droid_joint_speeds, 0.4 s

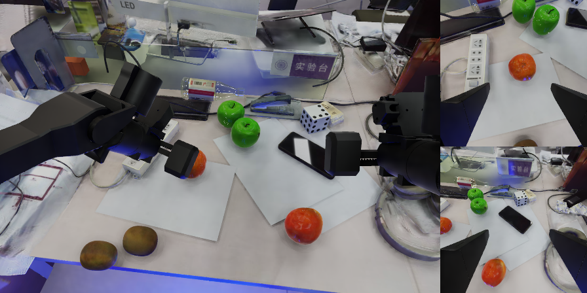R joints 9 79 73 -33 2 2, 399 -254 245, 77 7 -63, 10 -99 1, 85. L joints -25 105 89 -41 -2 -2, 431 114 149, 51 -20 -84, -38 -93 -1, 86. Camera 67 -37 600, 65 6 -75, 10 -100 0

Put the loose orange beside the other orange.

[-0.29, -0.27, 0.12, -0.39, -0.12, -0.09, 0.00, -0.01, 0.29, 0.14, 0.06, 0.08, 0.05, 0.00]
